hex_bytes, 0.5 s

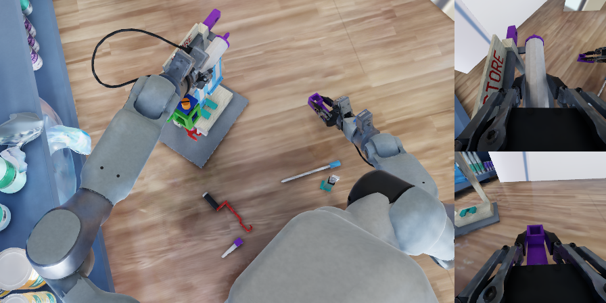R 293 1340 557, -50 49 71, 83 6 55, 34. L -62 1068 545, 30 72 63, 82 14 -55, 43. Camera 1433, 0 96 27, 100 0 0

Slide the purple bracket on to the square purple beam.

CA290E6C489E4059D7FFF800800800800800800FFF
